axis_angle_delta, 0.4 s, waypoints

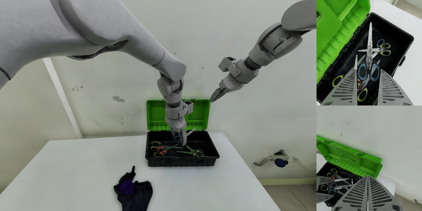R 630 -257 316, 48 22 -85, 42 -91 0, 0. L 537 -83 132, 12 -18 -98, -83 -56 0, 61. Base. Camera 46 26 626, 86 0 -50, -1 -100 -1

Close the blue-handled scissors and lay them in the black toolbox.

right position: 0.0 0.0 0.0
left position: 0.5 0.1 -2.2; rotation: -0.12 0.67 0.73 0.7; gripper: 5.4
base: 0.0 0.0 0.0
